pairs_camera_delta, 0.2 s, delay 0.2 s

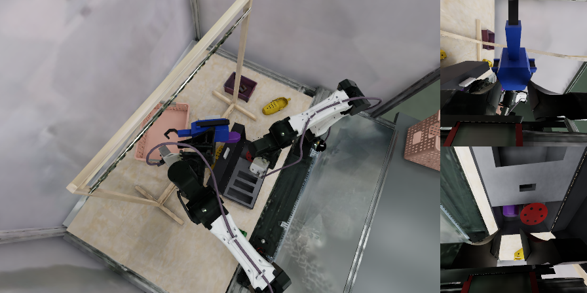R 203 32 963, -7 45 89, -88 -45 17, 46. L -30 -29 688, 6 -84 54, -2 -54 -84, 62. Camera 1007, 0 -31 -95

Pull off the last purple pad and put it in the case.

R: position x=-6 y=-19 z=-68 rotation rx=-6.4 ry=-3.2 rz=+7.3 grip=+16 | L: position x=+0 y=+0 z=+0 rotation rx=+0.0 ry=+0.0 rz=+0.1 grip=-40
